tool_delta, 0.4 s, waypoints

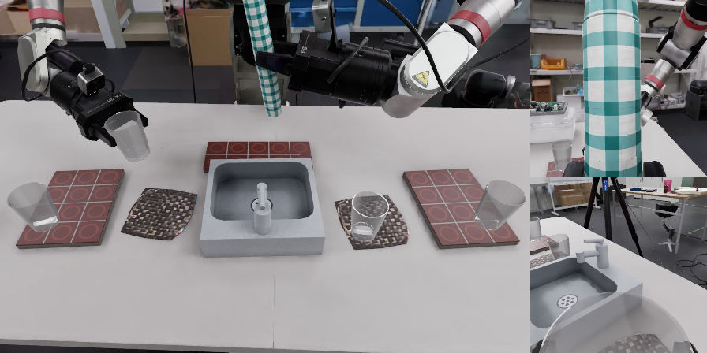R -279 428 573, 78 16 -60, -61 5 -79, 66. L 2 256 552, -97 -14 20, 21 -3 98, 32. Camera 600, 0 69 72, 100 0 0

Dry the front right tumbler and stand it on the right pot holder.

R496485533504501503459 L500500500500500500468
